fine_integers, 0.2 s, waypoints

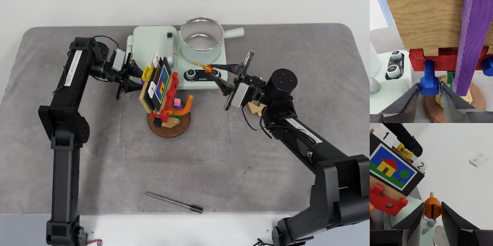R 427 -95 265, 47 88 0, 62 -33 71, 22. L 469 99 140, -14 -94 -30, -98 17 -7, 24. Camera -12 -12 873, 42 -1 -91, -1 -100 0
42669,-9472,26473,-12349,-16770,-20694,2187,46949,9935,14021,12548,-15703,9967,2386

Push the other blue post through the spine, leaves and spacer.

44761,-7806,21749,-9403,-20713,-19514,0,46948,9937,14025,12549,-15708,9966,1892
